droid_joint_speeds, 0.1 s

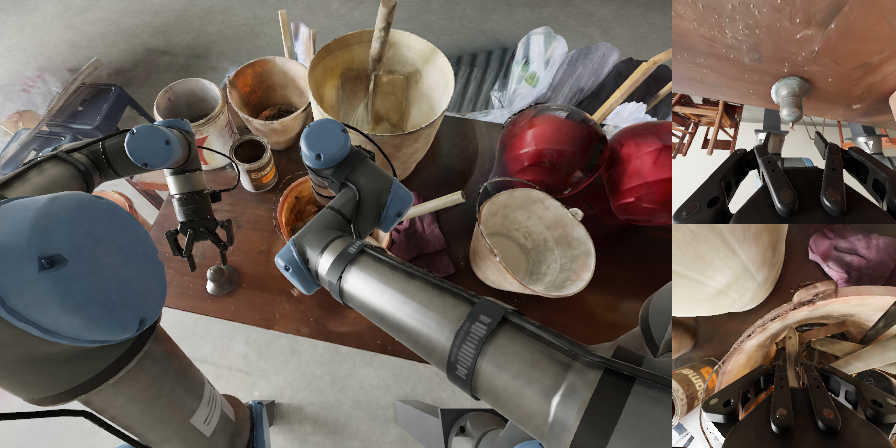R joints -42 -106 -106 -53 80 105, 515 -1 124, 18 -6 -98, -84 -53 -12, 17. L joints -74 -116 -100 -106 94 1, 377 291 96, -77 -15 -62, 20 -98 -1, 67. Camera 151 1 790, 43 -1 -90, 0 -100 0

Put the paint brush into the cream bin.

[0.01, 0.09, 0.00, -0.10, 0.00, 0.01, 1.00, 0.00, 0.00, 0.00, 0.00, 0.00, 0.00, 0.24]
